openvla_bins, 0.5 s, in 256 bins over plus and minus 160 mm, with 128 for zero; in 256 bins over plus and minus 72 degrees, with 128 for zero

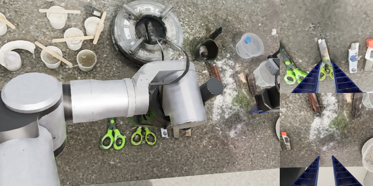R 331 52 715, -24 28 93, 97 -2 26, 30. L 12 91 733, -24 28 93, 97 11 22, 29. Camera 717, 25 -28 -93

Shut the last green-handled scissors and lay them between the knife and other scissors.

128 128 128 128 128 128 76 130 126 121 128 128 128 151
